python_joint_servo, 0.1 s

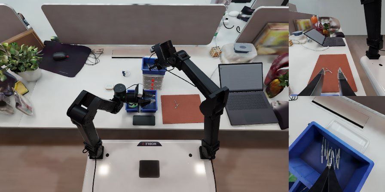R joints 31 116 115 -49 0 -1, 466 -32 220, 54 33 -77, 52 -86 0, 2. L joints -29 99 34 62 62 4, 259 -5 173, -1 -100 -1, -100 1 2, 21. Camera -155 44 937, 49 0 -87, 0 -100 0
right.servo_j([0.547, 2.018, 2.006, -0.850, 0.006, -0.013])
right.gripper.move(0.002)
left.servo_j([-0.500, 1.728, 0.597, 1.088, 1.085, 0.063])
left.gripper.move(0.021)

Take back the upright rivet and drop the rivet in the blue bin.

right.servo_j([0.546, 2.025, 1.996, -0.825, 0.016, -0.008])
right.gripper.move(0.000)
